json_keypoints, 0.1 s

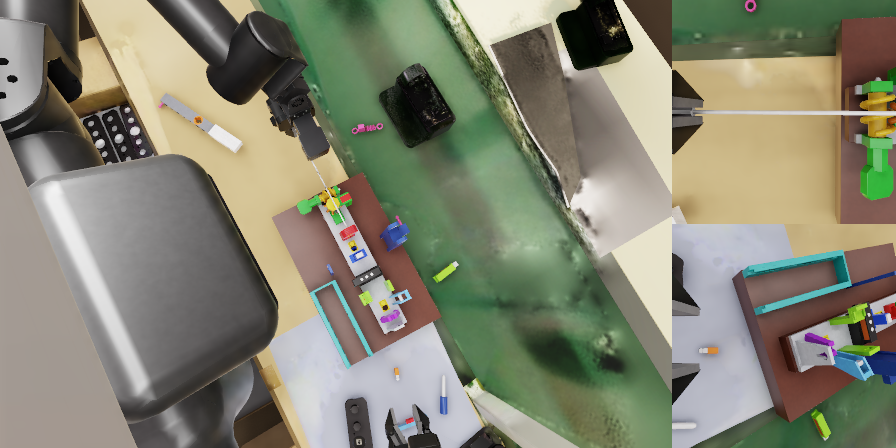R 199 -329 150, 21 55 -81, 94 -35 0, 37. L 287 294 142, -1 1 -100, -100 2 1, 7. Camera 192 -67 973, 8 16 -98, 88 -48 0
{"right": {"points": [174.0, -394.6, 247.2, 171.8, -318.9, 149.8, 225.6, -338.8, 149.9]}, "left": {"points": [287.8, 291.9, 262.1, 273.7, 293.9, 142.2, 300.5, 293.3, 142.0]}}

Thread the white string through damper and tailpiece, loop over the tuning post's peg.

{"right": {"points": [173.9, -394.6, 247.0, 171.9, -319.0, 149.6, 225.3, -338.8, 149.8]}, "left": {"points": [286.9, 287.8, 263.2, 276.1, 289.7, 143.3, 296.1, 289.1, 143.1]}}
